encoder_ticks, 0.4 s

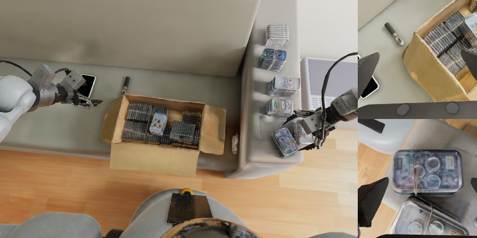R joints -107 -36 41 91 44 31 -64, 349 -332 307, -26 40 -88, 88 47 -5, 97. L joints 36 3 12 -105 -61 30 31, 448 380 306, 43 -37 -82, -65 -76 1, 97. Camera 116 33 1101, 31 3 -95, 10 -100 0
831,1643,2510,3086,2545,2398,1317,97,2454,2082,2181,850,1351,2391,2398,97

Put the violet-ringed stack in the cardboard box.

806,1663,2541,3095,2522,2376,1320,98,2454,2082,2181,850,1351,2391,2398,97
